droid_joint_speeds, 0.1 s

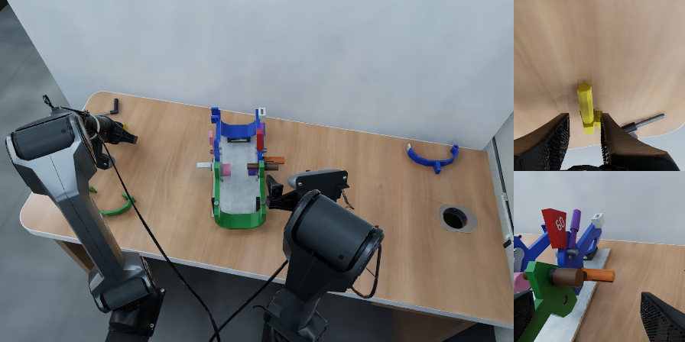R joints -29 90 -14 -68 -61 34, 300 -100 101, 79 53 -33, 47 -85 -23, 90. L joints 35 110 -61 -56 23 -88, 395 365 34, 60 6 -80, 7 99 13, 27. Camera -178 -117 807, 56 11 -82, 20 -98 1

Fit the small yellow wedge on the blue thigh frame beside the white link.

[0.00, 0.00, 0.00, 0.00, 0.00, 0.00, 0.00, -0.02, 0.04, -0.01, -0.08, -0.04, 0.08, 0.70]
